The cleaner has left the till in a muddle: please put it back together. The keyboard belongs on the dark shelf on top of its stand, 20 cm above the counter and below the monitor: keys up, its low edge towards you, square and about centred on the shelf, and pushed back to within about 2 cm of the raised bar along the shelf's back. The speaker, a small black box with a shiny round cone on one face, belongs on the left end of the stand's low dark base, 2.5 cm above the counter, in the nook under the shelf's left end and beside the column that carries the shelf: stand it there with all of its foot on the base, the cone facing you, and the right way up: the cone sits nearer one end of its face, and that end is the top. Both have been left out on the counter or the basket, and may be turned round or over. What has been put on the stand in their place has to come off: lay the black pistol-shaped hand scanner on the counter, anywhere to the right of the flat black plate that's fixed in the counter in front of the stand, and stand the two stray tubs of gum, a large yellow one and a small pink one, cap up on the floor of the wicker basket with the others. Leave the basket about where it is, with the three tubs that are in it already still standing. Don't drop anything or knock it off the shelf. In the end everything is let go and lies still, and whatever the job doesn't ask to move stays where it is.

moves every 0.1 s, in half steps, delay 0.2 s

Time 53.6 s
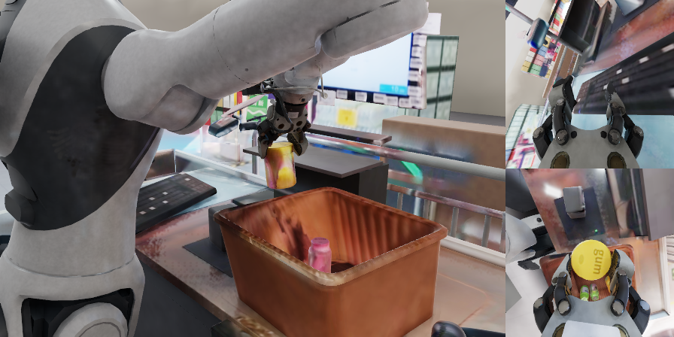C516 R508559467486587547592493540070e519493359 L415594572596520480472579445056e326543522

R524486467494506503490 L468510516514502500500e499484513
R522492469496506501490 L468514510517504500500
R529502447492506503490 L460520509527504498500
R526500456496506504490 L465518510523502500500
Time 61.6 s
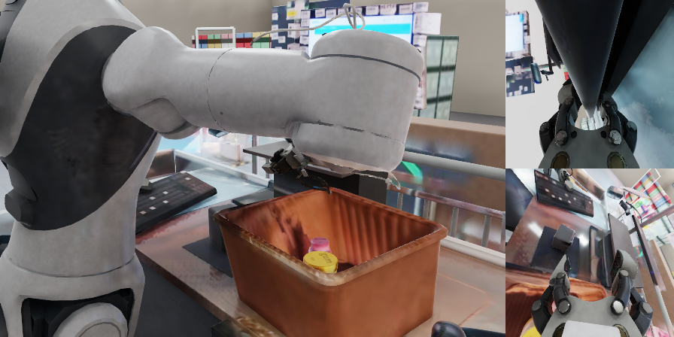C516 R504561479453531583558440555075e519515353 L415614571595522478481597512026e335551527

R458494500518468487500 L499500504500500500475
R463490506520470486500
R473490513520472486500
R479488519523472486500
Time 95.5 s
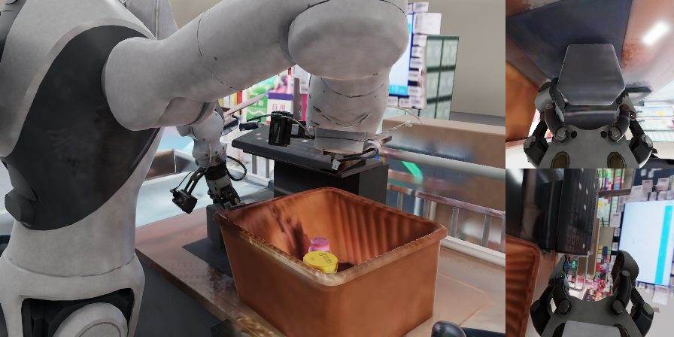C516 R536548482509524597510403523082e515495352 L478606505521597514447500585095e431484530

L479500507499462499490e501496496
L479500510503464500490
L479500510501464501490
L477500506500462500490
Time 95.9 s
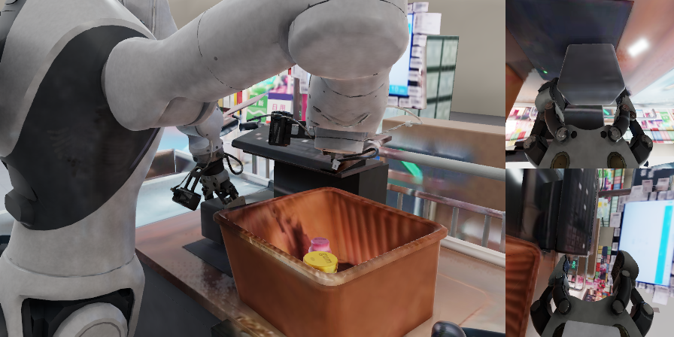C516 R536548482509524597510403523082e515495352 L475605507518597519426500567095e430483531

L477500506499462499490
L477500506499464499490
L479500507500462500490
L476500507499462501490
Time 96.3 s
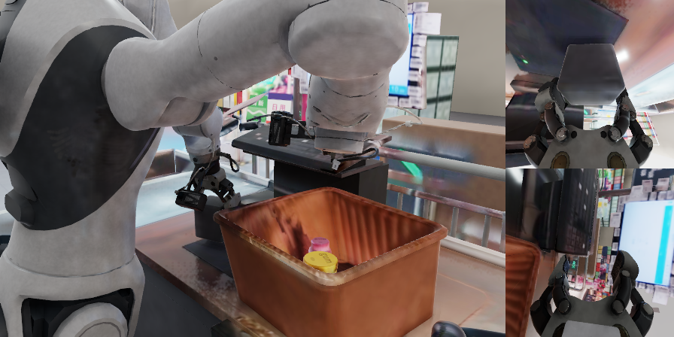C516 R536548482509524597510403523082e515495352 L471605509513596523412500547095e430483531

L479500507500462500490
L480500509500462500490
L479500510500462500490e493512516
L480500511500462500490e490514518
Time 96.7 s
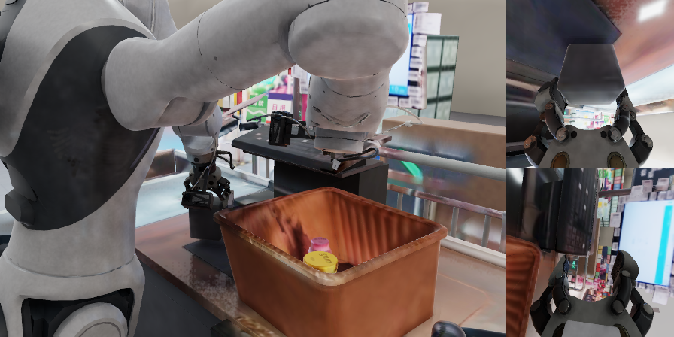C516 R536548482509524597510403523082e515495352 L466605510505597525402500520095e429483531

L480502509500462500490
L480502509500462500490
L477500509500462500490
L479500510500462500490
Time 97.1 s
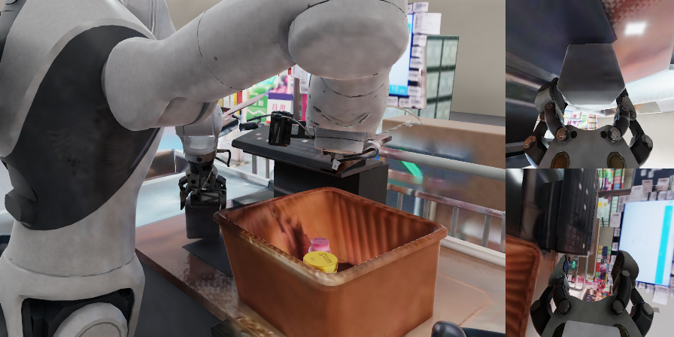C516 R536548482509524597510403523082e515495352 L462605512498596526400500492095e428485534

L479500510500462500490e482516524
L477502512500460500490e480518528
L477502506497460500490
L479500507497462500490
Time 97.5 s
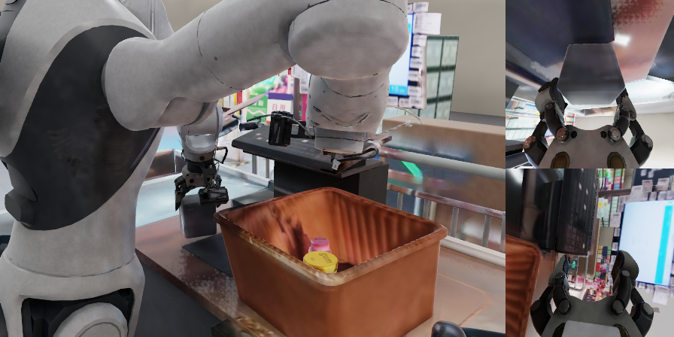C516 R536548482509524597510403523082e515495352 L457605514491596525407501464095e426486537

L479500510500462500490
L479500510500462500490
L476502510500462500490
L476502510500460500490e472520529
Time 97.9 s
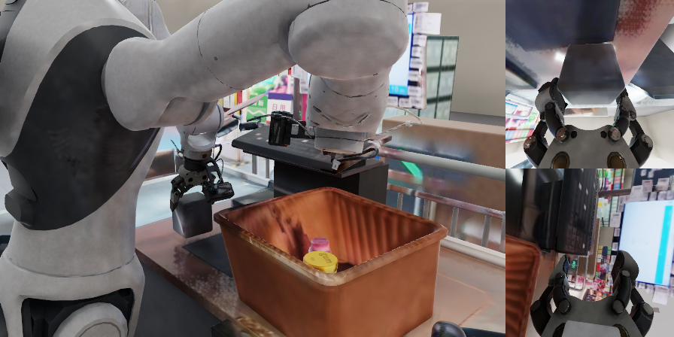C516 R536548482509524597510403523082e515495352 L453605516484597521422501437095e421488541

L475502509499460501490e469522529
L476500504497462500490
L479500507499462501490
L476500507499462501490
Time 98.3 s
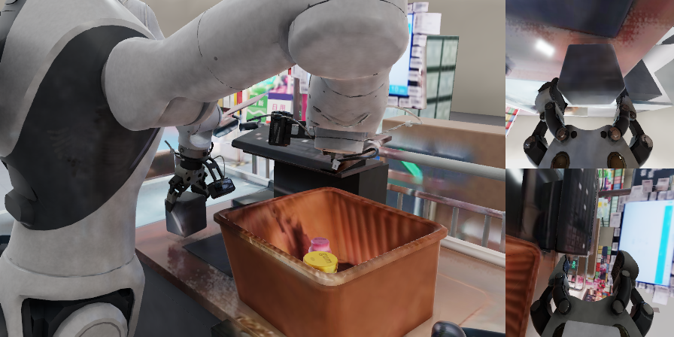C516 R536548482509524597510403523082e515495352 L449605518480597516441501419095e417491545

L477502509500460500490
L476502507500460500490
L476502504497462500490e459520524
L475500506497462500490e455522526
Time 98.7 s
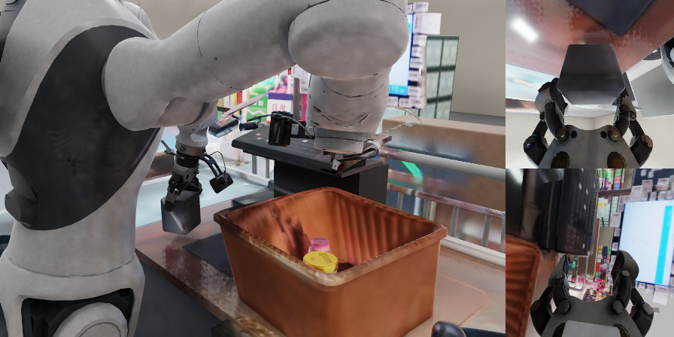C516 R536548482509524597510403523082e515495352 L444605520476597509470502405095e410493549

L477504503497466500490
L482510502499472501490
L490508499499486501490
L496510499
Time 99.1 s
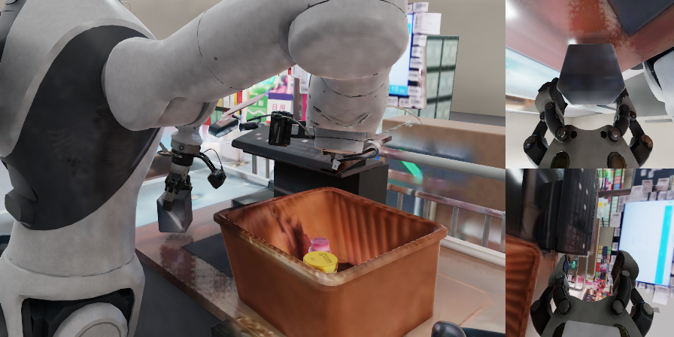C516 R536548482509524597510403523082e515495352 L440606522474597503494501400095e404495553

L499512499499498499490
L497514500
L497514500500498500490
L500514500
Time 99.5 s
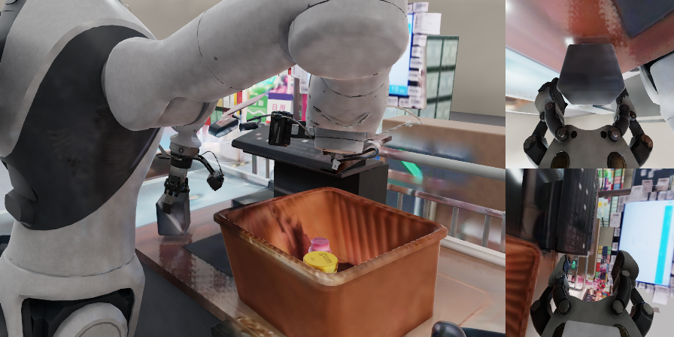C516 R536548482509524597510403523082e515495352 L439608522474597502496501400095e404497553

L500514500
L499508499
L499504499
hold
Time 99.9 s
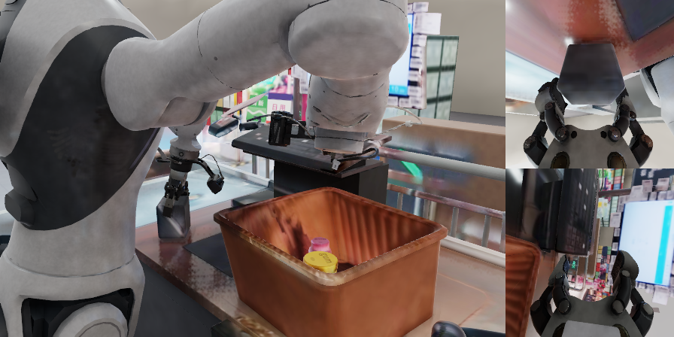C516 R536548482509524597510403523082e515495352 L439610522474597502497501400095e404498553

hold
L500502497500500500527
L500502497500500500527
L500500497500500500523
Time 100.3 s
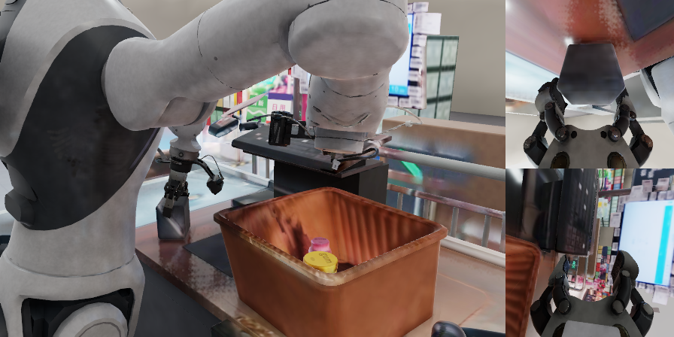C516 R536548482509524597510403523082e515495352 L439610522474597502497501400097e404498553

L501500499499500501506
hold
hold
L497500497
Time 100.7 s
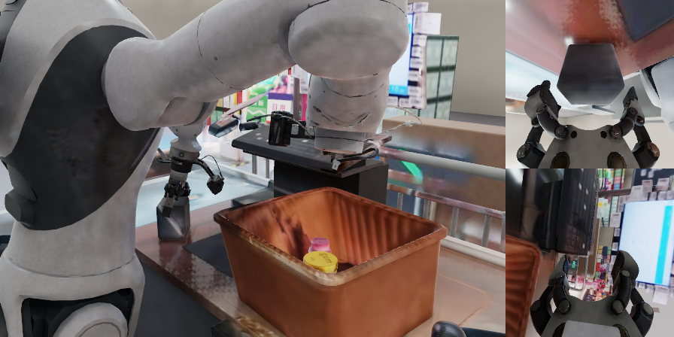C516 R536548482509524597510403523082e515495352 L440610522474597502497501400120e404498553

L497478497
L497456497
L507446499497500492500
L511450500493502485500
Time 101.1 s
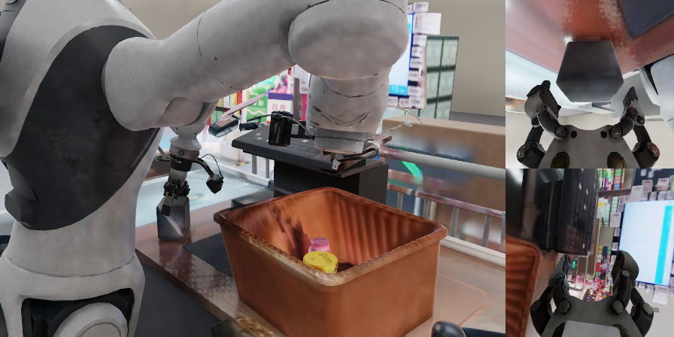C516 R536548482509524597510403523082e515495352 L439606522473596501497500400120e402497554

L516478498488504475500
L520504497486504466500
L507510496484504465500e410528518
L500506497486504466500e400532514
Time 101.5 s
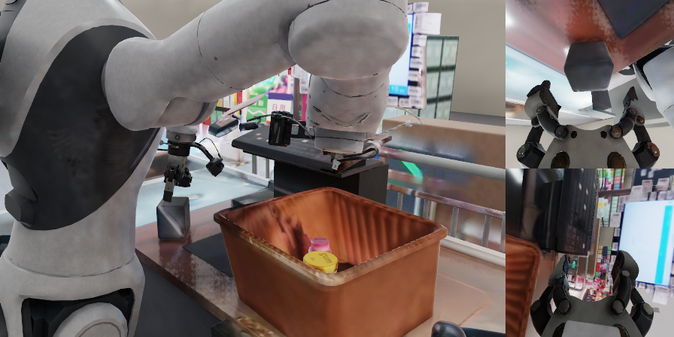C516 R536548482509524597510403523082e515495352 L443601521490599495493494400120e390495555

L491500497487502465500
L487494502488502463500
L482492502488502463500
L483490503488502463500
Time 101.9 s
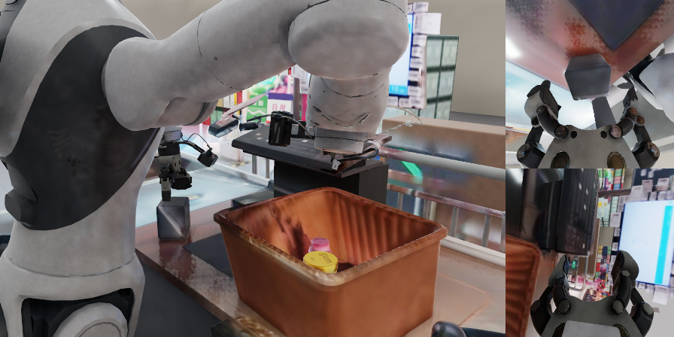C516 R536548482509524597510403523082e515495352 L442602521516598486487488402120e369500556

L480490503488502463500
L482492504491500463500
L482496504491496463500
L480498503493496462500
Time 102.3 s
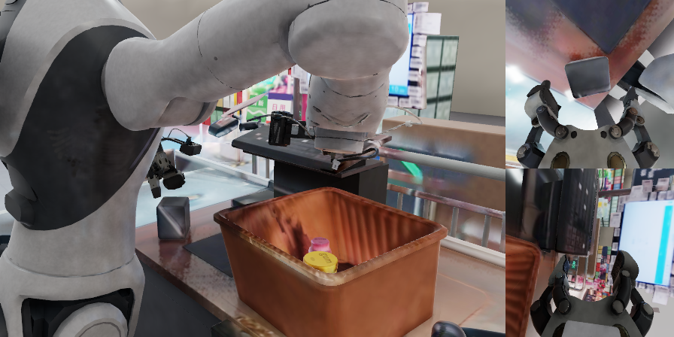C516 R536548482509524597510403523082e515495352 L440600522538590479480485403120e347506549

L475506500495494465500
L475510497495492465500
L473514496495490465500
L469520500497488466500e461500448
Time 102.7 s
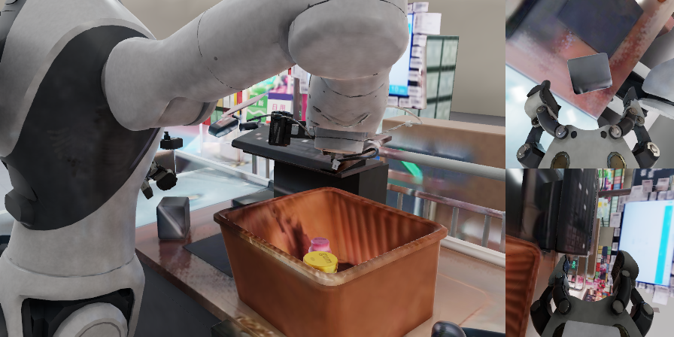C516 R536548482509524597510403523082e515495352 L436599523564573477477489403120e327515534

L467524496500486466500e476492465
L465530496501486467500
L462532493498486467500
L466530495500486472500
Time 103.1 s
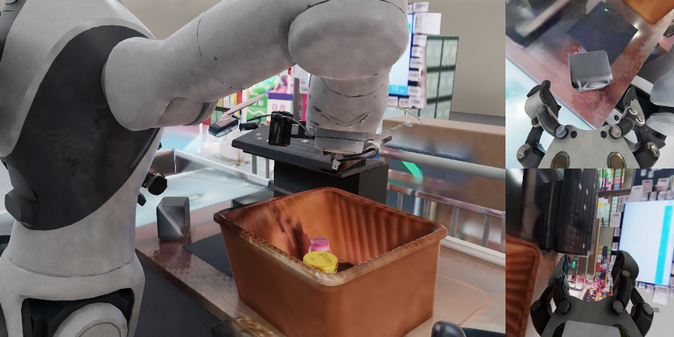C516 R536548482509524597510403523082e515495352 L432602523581555483483495402120e320517525

L477520495500492483500
L484514493500494486500
L489510500501494482500
L486514497500494483500e500530494
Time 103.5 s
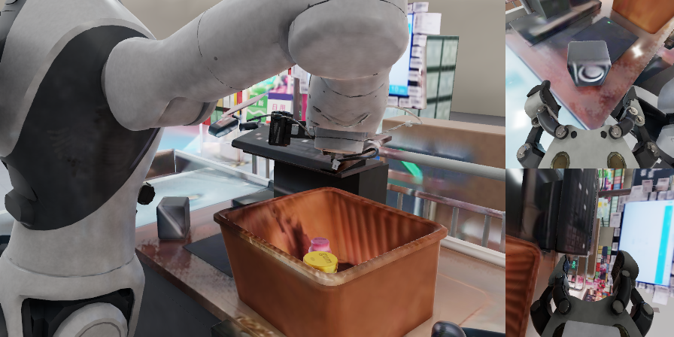C516 R536548482509524597510403523082e515495352 L426606523591539490490497401120e320519525

L490512502501494484500e493532482
L494508500501496490500
L494506503501496490500
L493504501501494487500
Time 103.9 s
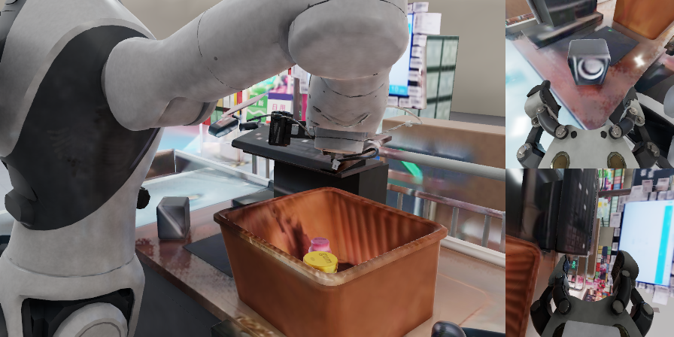C516 R536548482509524597510403523082e515495352 L423609522596529494494499400120e320524523

L492508500501494487500
L494504500500496492500
hold
hold
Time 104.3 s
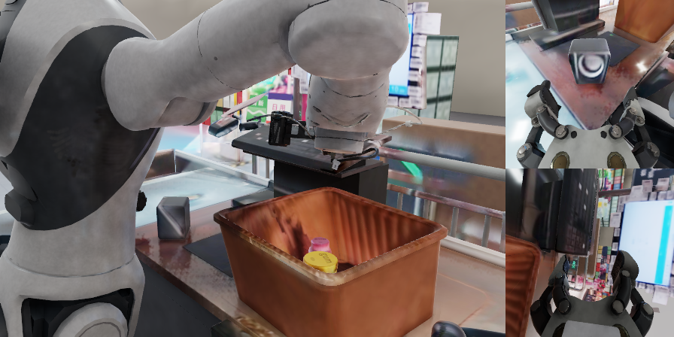C516 R536548482509524597510403523082e515495352 L422610522598521497497500400120e319529518

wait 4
L517506500500500492500
L531512500500500486500
L548514502500500483500
L552512504501500484500
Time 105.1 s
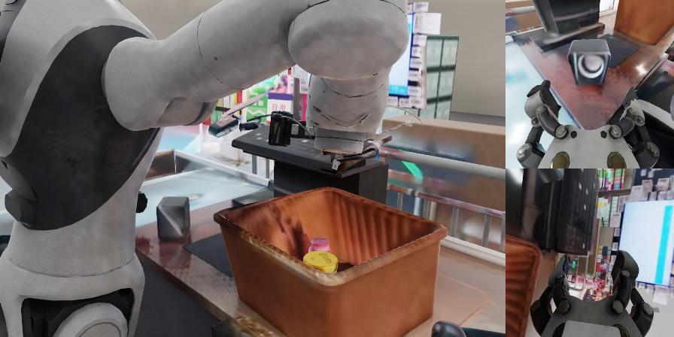C516 R536548482509524597510403523082e515495352 L424611522598518497497500400120e319533516

L542508505500500489500
L534504503
L533504501
L528502500
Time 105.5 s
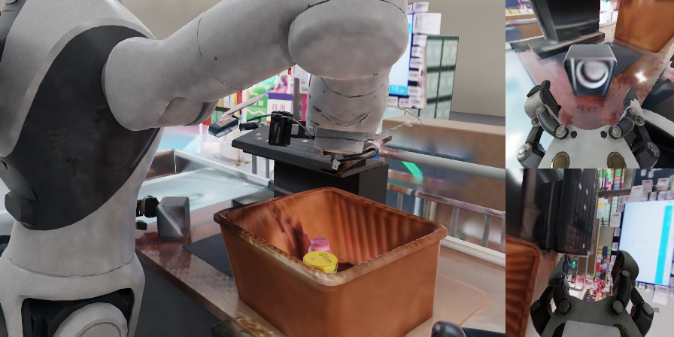C516 R536548482509524597510403523082e515495352 L432613522600509496496499400120e322545512

L523502500
L518502498
L516502498
L514502500
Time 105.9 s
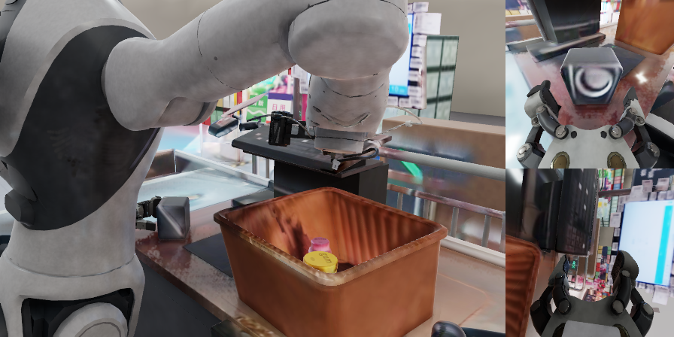C516 R536548482509524597510403523082e515495352 L438614522600508496496499400120e324549511

L514502500
L513502498
L510502498e503510489
L504502499501500501460e501506490
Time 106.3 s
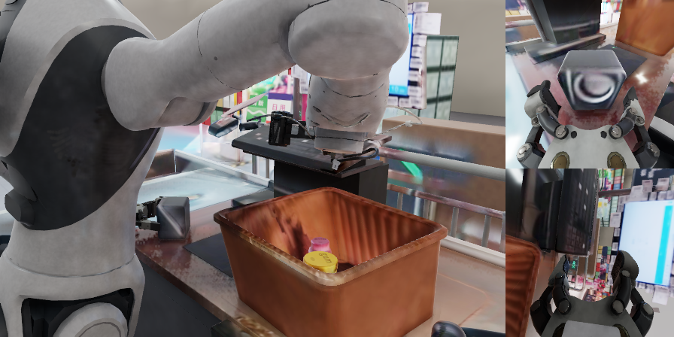C516 R536548482509524597510403523082e515495352 L441614522600508496496499400120e325551510

L500500503501500501460
L499500501500500500460
L499500501500500500460
L500500500500500500460
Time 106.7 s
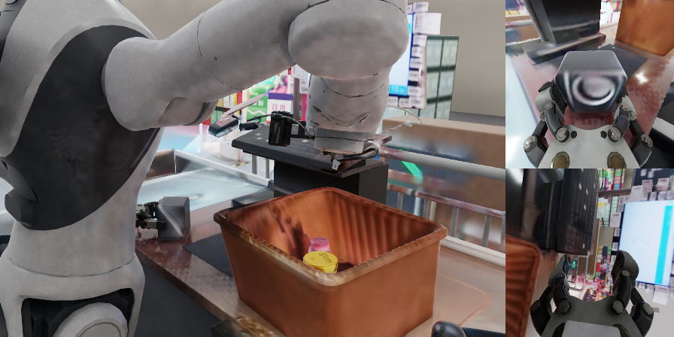C516 R536548482509524597510403523082e515495352 L441614522600508496496500400094e325552509

L500500500500500500460
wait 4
L500486500
L501474501
L524470521500492500490
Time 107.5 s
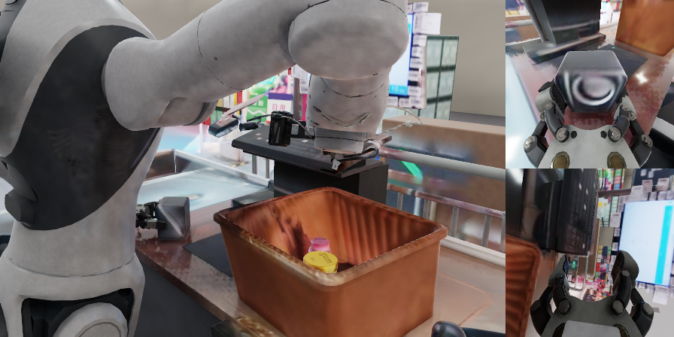C516 R536548482509524597510403523082e515495352 L441614522600509496496499400094e325552509

L547478538500482500490
L544480532503484497490
L548482534501486496490
L556488543500482497490
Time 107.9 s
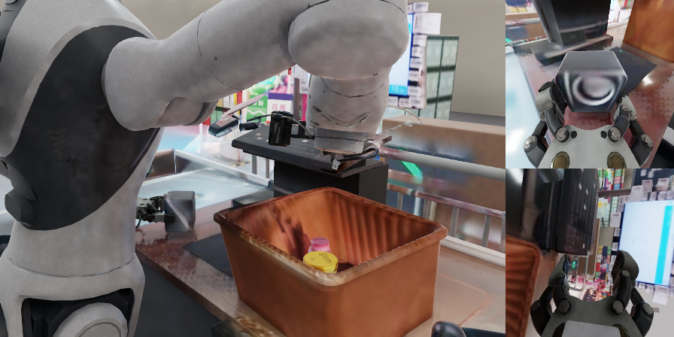C516 R536548482509524597510403523082e515495352 L447610527599510504505500400094e326554508

L563486548500478497490e532552467
L543490531500486500490e522536472
L541486535500484497490
L553484543501480499490
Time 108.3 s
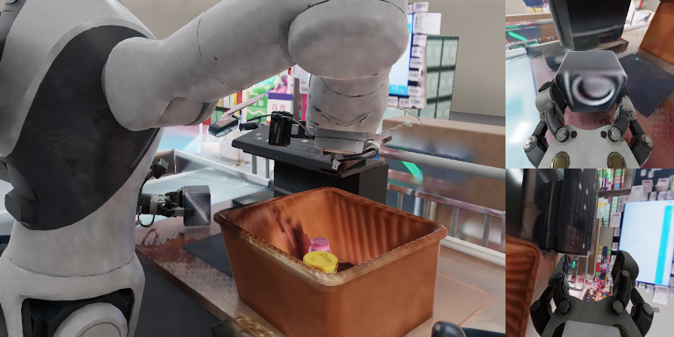C516 R536548482509524597510403523082e515495352 L456610534598510515515499401094e331560505

L563482545500478497490
L543484528500486497490
L541486529501486499490
L551488539500480500490
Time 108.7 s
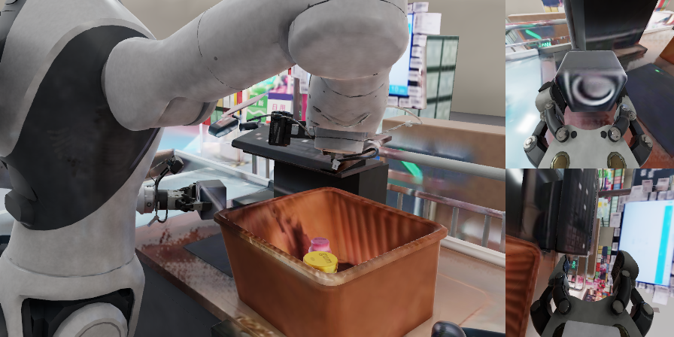C516 R536548482509524597510403523082e515495352 L466608542595510528528499404094e338568501

L564480543500478497490
L544484529500486497490e547530484
L543488531501486499490e551528483
L550492543500478500490
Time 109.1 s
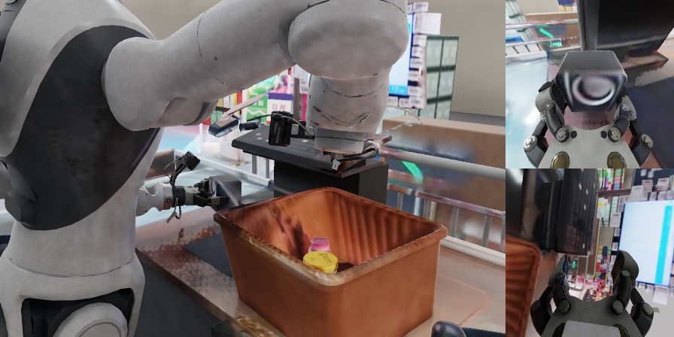C516 R536548482509524597510403523082e515495352 L476606549591510541541499409094e348575499

L561484549500476497490
L543486528501486496490
L538492527503486497490
L540498534501484499490
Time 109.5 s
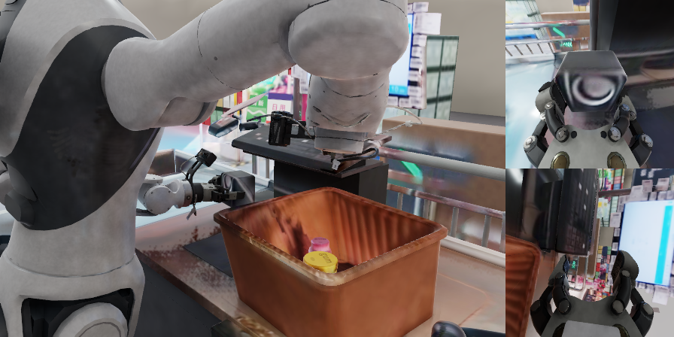C516 R536548482509524597510403523082e515495352 L486605557584510553553499415094e360580496

L544494529501486499490
L536494527503486497490
L528498520501492499490e544508493
L523500517501496499490
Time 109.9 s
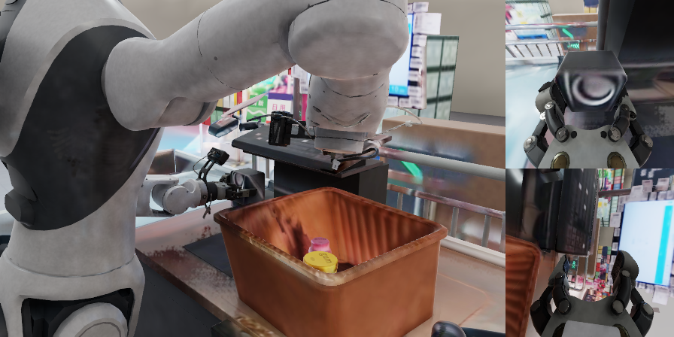C516 R536548482509524597510403523082e515495352 L493606563578509562562500422094e370582496

L513500518
L511500514501496499490
L510498513
L509494508
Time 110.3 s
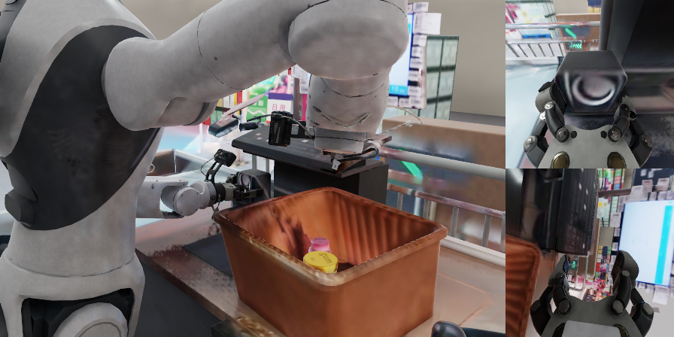C516 R536548482509524597510403523082e515495352 L496607565577509564564500423094e375583496

L507498510
L507502510
L507504510
L504502507
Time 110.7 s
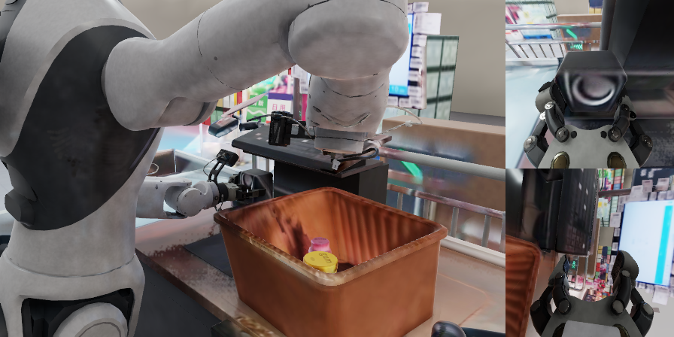C516 R536548482509524597510403523082e515495352 L498607567576508564564500423094e378583496

L501502504
hold
hold
L499502501500498500520
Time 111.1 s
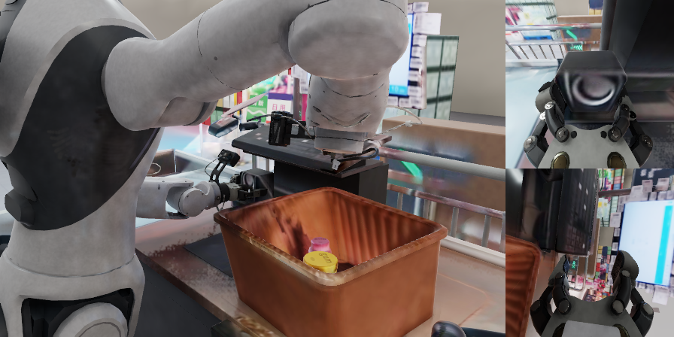C516 R536548482509524597510403523082e515495352 L498608567576508564564500423094e379583497

L499502501500498500520
L499502501500498500517
hold
hold
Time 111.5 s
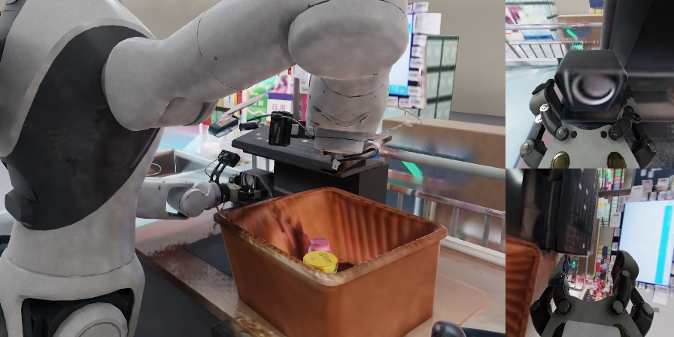C516 R536548482509524597510403523082e515495352 L498608567576508565565500424112e379583496

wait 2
L490498493
L481496485
L462498468
L449500458
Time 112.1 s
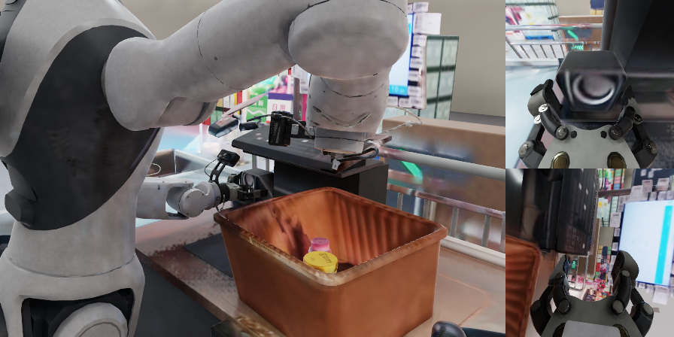C516 R536548482509524597510403523082e515495352 L497607567576508565565499424113e378583496

L456504462
L463502466
L467500471
L470502473
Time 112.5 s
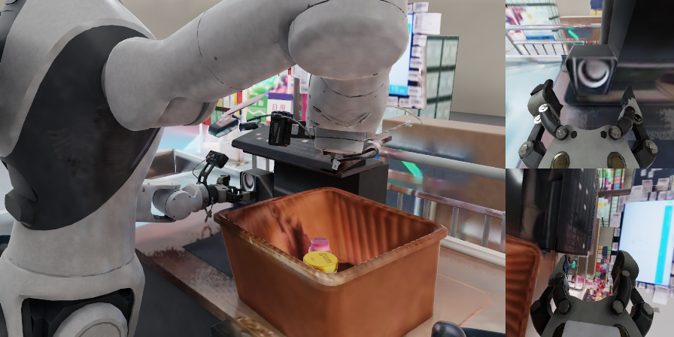C516 R536548482509524597510403523082e515495352 L489606560575507565565500424113e369583491

L476500479
L480498483
L484500485
L490500490e491498486
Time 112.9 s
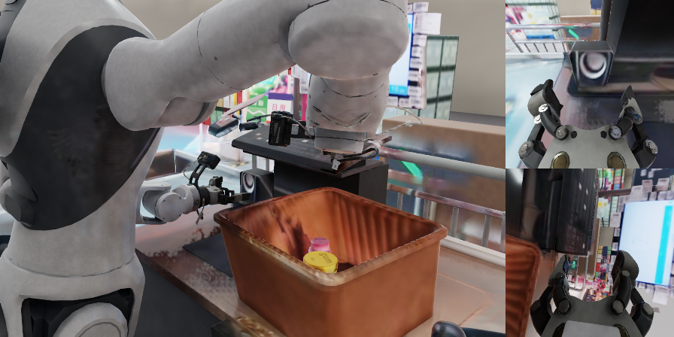C516 R536548482509524597510403523082e515495352 L484606556575508565565499424113e364582488

L491502492
L489500492
L489500489
L489500489
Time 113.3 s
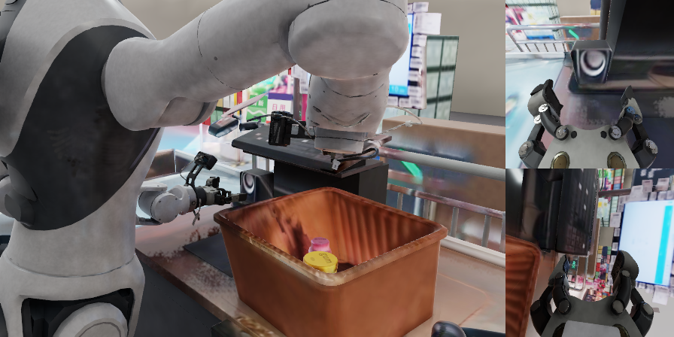C516 R536548482509524597510403523082e515495352 L482606554576508565565500424113e362581486

L489500492
L491500494
L497500497
hold
